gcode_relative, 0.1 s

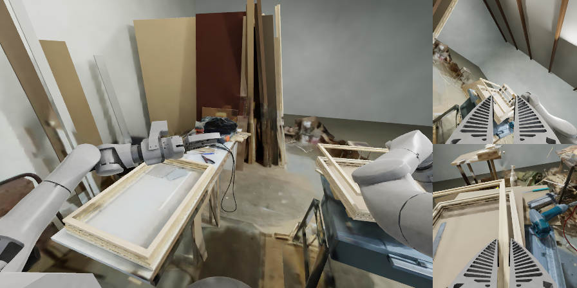R 240 -818 108, 0 -74 -67, -97 17 -18, 21. L 324 30 310, 34 -94 4, -66 -21 72, 44. Base. Camera -235 25 575, 89 0 -45, 0 -100 1

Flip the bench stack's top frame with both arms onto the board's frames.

T1 G91 G1 X-0.7 Y-0.2 Z-0.1 A0.0 B0.0 C0.0 S0.0
T2 G91 G1 X0.1 Y0.2 Z-0.3 A0.0 B0.0 C0.0 S45.5
